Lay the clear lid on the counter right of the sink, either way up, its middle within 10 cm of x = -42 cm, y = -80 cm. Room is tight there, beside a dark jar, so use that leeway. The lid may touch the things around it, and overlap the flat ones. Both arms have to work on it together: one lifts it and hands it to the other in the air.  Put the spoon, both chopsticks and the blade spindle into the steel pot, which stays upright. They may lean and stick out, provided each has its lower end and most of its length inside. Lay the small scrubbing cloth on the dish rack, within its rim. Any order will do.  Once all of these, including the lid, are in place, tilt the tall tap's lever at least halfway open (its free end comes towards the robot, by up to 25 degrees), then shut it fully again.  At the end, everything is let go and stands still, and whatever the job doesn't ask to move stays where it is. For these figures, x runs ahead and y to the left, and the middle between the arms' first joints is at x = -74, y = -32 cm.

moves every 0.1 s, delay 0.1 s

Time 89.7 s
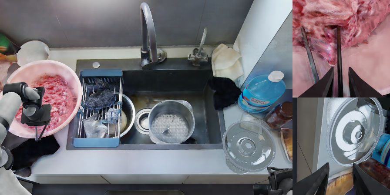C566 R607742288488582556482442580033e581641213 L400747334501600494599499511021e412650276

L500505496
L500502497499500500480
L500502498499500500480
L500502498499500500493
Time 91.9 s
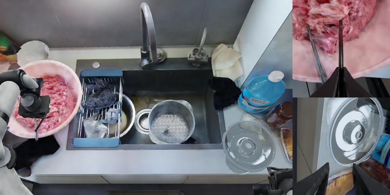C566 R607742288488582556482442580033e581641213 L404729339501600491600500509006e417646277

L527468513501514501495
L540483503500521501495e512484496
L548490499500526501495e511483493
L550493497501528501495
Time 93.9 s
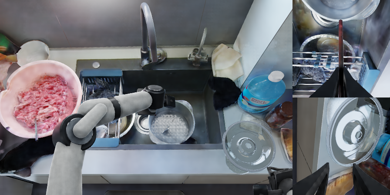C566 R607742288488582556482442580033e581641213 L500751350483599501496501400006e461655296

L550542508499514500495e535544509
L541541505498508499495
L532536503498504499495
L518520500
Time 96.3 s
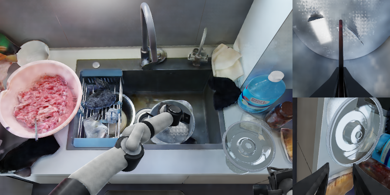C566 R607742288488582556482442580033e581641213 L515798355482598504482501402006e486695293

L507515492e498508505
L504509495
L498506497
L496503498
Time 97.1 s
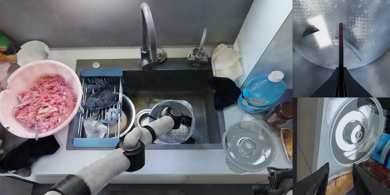C566 R607742288488582556482442580033e581641213 L517801353484599502482499402006e487697293

hold
hold
hold
L500501500500500500530
L500500500500500500530
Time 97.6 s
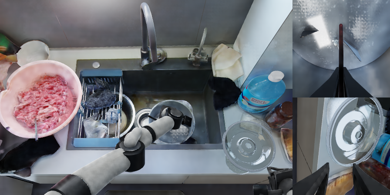C566 R607742288488582556482442580033e581641213 L517801353484599502482499402012e487697293

L499500500501500500523
L501500500500500500505
L500498504
hold
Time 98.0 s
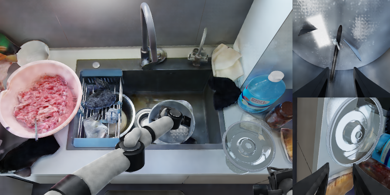C566 R607742288488582556482442580033e581641213 L517801354483599503482500402035e487697293

L501501497
L499490498
L500478500
L498459507e468475518
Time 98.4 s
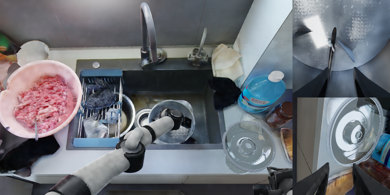C566 R607742288488582556482442580033e581641213 L518799350484599499483496402035e484694294

L494449511503500501500e466466520
L488442511503499501500
L487437510
L484437506502501500500
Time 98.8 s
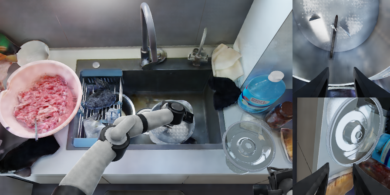C566 R607742288488582556482442580033e581641213 L515779351483599501482498402035e472681300

L480440503502503499500
L467448499502505499500
L457452498503506499500
L452455496503507499500
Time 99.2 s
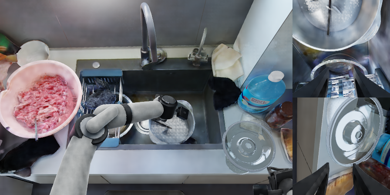C566 R607742288488582556482442580033e581641213 L505759347485599502475498403035e457663299

L449457494503508499500
L449458493503509498500e447461473
L450457492503509498500e448464466
L450459492503509498500
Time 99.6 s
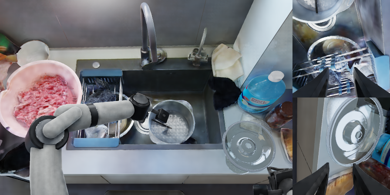C566 R607742288488582556482442580033e581641213 L485745342487599504463499407035e438647289

L451459492502509499500
L451458492503509499500
L451457491503509499500
L449460489503510499500
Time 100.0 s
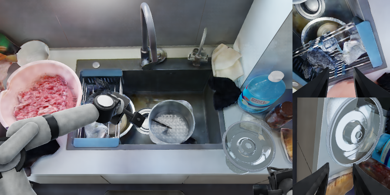C566 R607742288488582556482442580033e581641213 L465731336490599505451499413035e422637272

L448463489503510499500
L446472487503512499500
L444478486503514499500
L441486484502514498500e473512454
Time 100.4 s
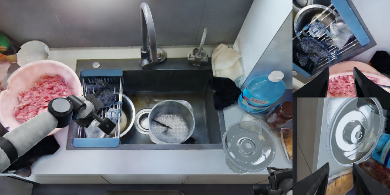C566 R607742288488582556482442580033e581641213 L444722328494600507436502423035e410634252

L438488485503515498500e476514459
L436493484502514499500
L438495483502514499500
L441499485502512499500
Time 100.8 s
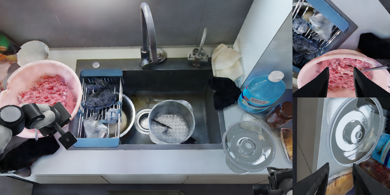C566 R607742288488582556482442580033e581641213 L419719321499600509421505439035e403638238

L441501487501510499500
L449504491501507500500
L458504496501503501500
L478503498
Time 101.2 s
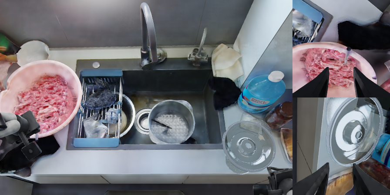C566 R607742288488582556482442580033e581641213 L398721316501600509416506446035e401641235

L492499502
L500497504
L500497503
L500497503
L500497503
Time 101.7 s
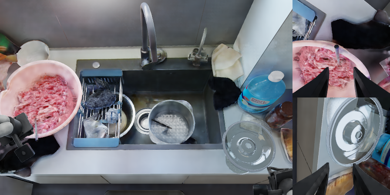C566 R607742288488582556482442580033e581641213 L396721316501600509416506446035e400641236

L500498502
hold
hold
L501508502
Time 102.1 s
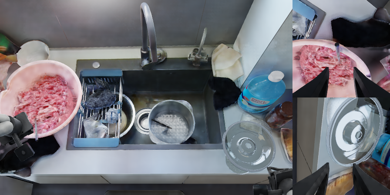C566 R607742288488582556482442580033e581641213 L396721316500600510416506446035e400641236

L502516502
L503524502
L503528502
L502528501
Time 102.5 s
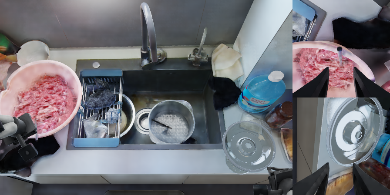C566 R607742288488582556482442580033e581641213 L397728318501599511416506447035e400642238

L502525501499499500500
L501518501
L501514500
L500508500
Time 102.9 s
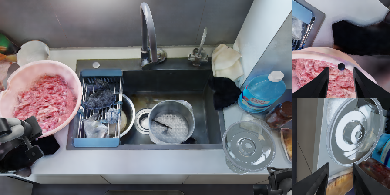C566 R607742288488582556482442580033e581641213 L398735318501599510416506446035e399643241

L500504499
L499502500500500500465
L499501500500500500465
L498501499500499500480
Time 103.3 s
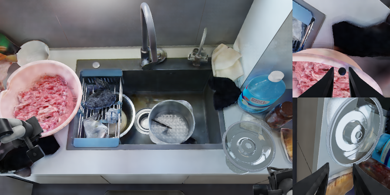C566 R607742288488582556482442580033e581641213 L398736318501599510416507447008e399644242

L499501499500499500493
L498501499500499500494
L499501499500500500494
hold
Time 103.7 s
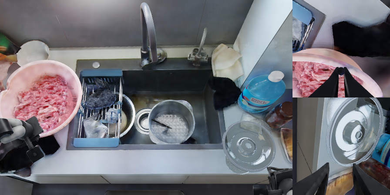C566 R607742288488582556482442580033e581641213 L398736318501599511416507446007e399644242

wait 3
L500490501
L500480503
L504463512
L506450522
L514447529502499501494
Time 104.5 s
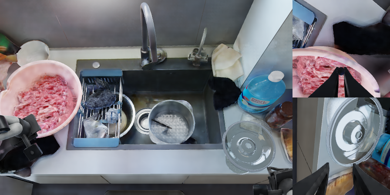C566 R607742288488582556482442580033e581641213 L399726321502600509416506446007e401642242

L521452529
L536465525499497500494
L547474522499495500494
L558486516498493501494
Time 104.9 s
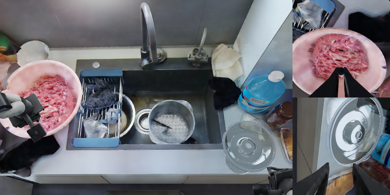C566 R607742288488582556482442580033e581641213 L411712330501600508420505440007e404638246

L563493512498492501494
L565497509497492500494
L564496510497492500494e511495519
L565501509497493501494e512496525
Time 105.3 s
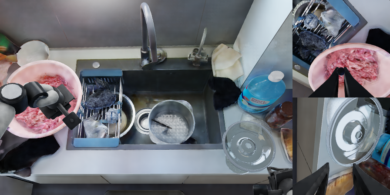C566 R607742288488582556482442580033e581641213 L435711335499600504429502429007e409635253

L568506508497494500494
L565516505497495500494
L564519505497496500494
L565521505498496499494
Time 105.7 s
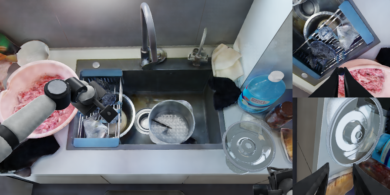C566 R607742288488582556482442580033e581641213 L459716338497600500437499422007e417634265

L568524504498496499494
L567525503498497499494
L566525503498497499494e531519542
L563524505498496499494e532523540
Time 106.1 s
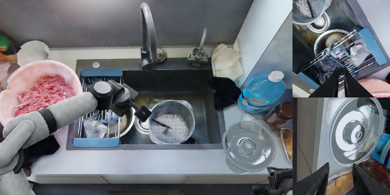C566 R607742288488582556482442580033e581641213 L484726340498600498442497418007e429639280

L563525503497496499494
L565526503497496499494
L569525502498496499494
L568526501498496499494
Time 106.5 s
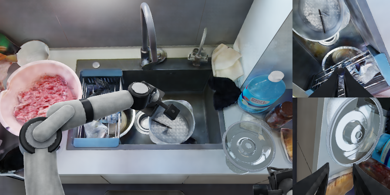C566 R607742288488582556482442580033e581641213 L507736343497600496449495414007e445649293

L566526500497496498494
L560531502497497498494e547540516
L554536503
L542538500
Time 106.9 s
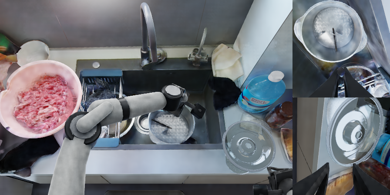C566 R607742288488582556482442580033e581641213 L530748346499600495454495411007e463662299

L534534499498500499494
L519519497
L508507495
L504499498
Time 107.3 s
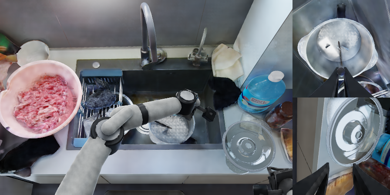C566 R607742288488582556482442580033e581641213 L538757346499600494454494411007e473671300

L502498499
L502498499
L502498499
L501499499
hold
hold
L502499500
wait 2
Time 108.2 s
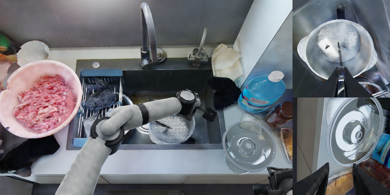C566 R607742288488582556482442580033e581641213 L538757346499600493454494412007e474672300

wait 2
L501510502
L503521504
L504532504
L506537503
L506540502
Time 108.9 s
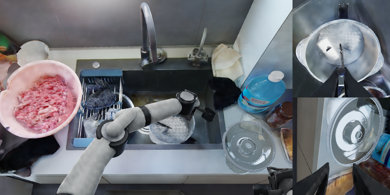C566 R607742288488582556482442580033e581641213 L538767349499600493454493411007e478678299

L506540501
L506538498
L505535496
L506528496e511520495
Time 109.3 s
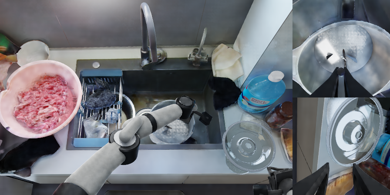C566 R607742288488582556482442580033e581641213 L538782350498600493454493411007e484687297

L506523496e507518497
L503519495
L502515494
L502507497
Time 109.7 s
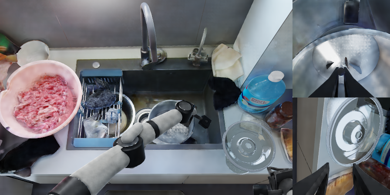C566 R607742288488582556482442580033e581641213 L539789350499600494454494411007e487693295

L502503497e495506502
L502501498e495505502
hold
L497502500
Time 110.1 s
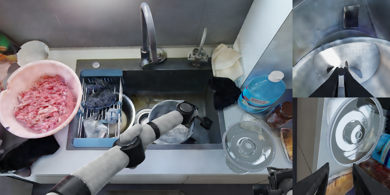C566 R607742288488582556482442580033e581641213 L541789349500600493453494412007e487694295

L498501500
hold
hold
hold
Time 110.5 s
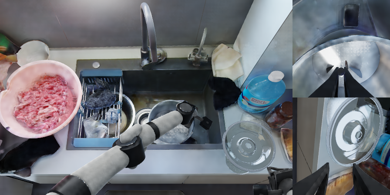C566 R607742288488582556482442580033e581641213 L541790349500600493453494412007e487694295

L500500500500500500529
L500500500500500500529
L500500500500500500522
hold
